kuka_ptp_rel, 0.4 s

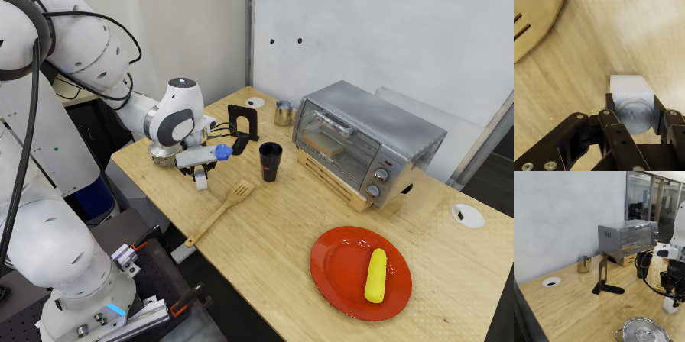R joints 8 -1 12 -154 3 153 -50, 389 141 46, -1 1 -100, -92 40 1, 35. Camera 107 -468 732, 46 53 -71, 75 -66 0

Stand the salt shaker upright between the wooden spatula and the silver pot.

PTP_REL {A1 0.03, A2 -0.03, A3 -0.07, A4 -0.13, A5 0.01, A6 0.11, A7 -0.06}
GRIP(0.0)
